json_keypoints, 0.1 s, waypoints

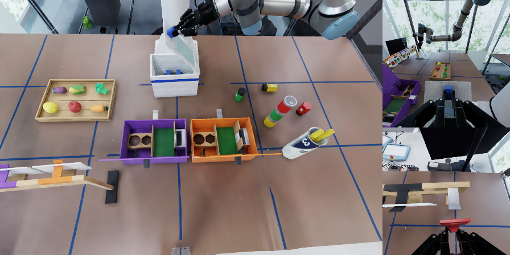R 660 -764 230, 30 0 -96, 3 -100 1, 20. L 211 -3 327, 3 -86 -52, -100 -3 -1, 19. Camera 850 -8 793, -43 7 -90, 7 100 5
{"right": {"points": [624.4, -763.7, 345.2, 659.2, -743.3, 230.3, 660.4, -783.7, 230.7]}, "left": {"points": [207.5, 99.6, 389.4, 191.1, -3.6, 327.1, 230.2, -2.5, 327.4]}}

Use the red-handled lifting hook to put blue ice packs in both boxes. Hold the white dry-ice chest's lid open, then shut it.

{"right": {"points": [616.5, -757.5, 359.1, 651.5, -747.2, 244.3, 652.1, -767.7, 244.5]}, "left": {"points": [207.1, 131.7, 394.5, 200.3, 24.9, 339.2, 220.3, 25.4, 339.3]}}
